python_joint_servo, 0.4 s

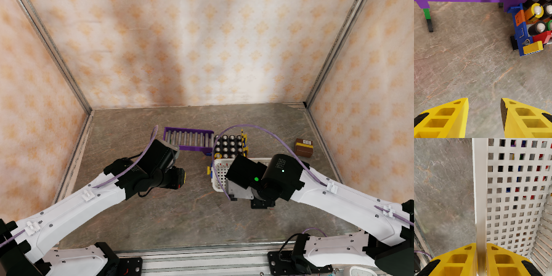R joints 57 71 69 -80 24 -31, 171 -164 208, 40 -12 -91, 91 -3 41, 7. L joints -39 72 58 -43 -4 -29, 243 95 180, 46 -32 -83, -27 -94 21, 32. Camera -119 16 833, 62 -4 -78, -5 -100 2
right.servo_j([0.989, 1.242, 1.203, -1.400, 0.415, -0.549])
right.gripper.move(0.007)
left.servo_j([-0.688, 1.254, 1.017, -0.754, -0.072, -0.509])
left.gripper.move(0.032)

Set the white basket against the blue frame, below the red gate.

right.servo_j([1.177, 1.308, 1.056, -1.206, 0.415, -0.528])
right.gripper.move(0.000)
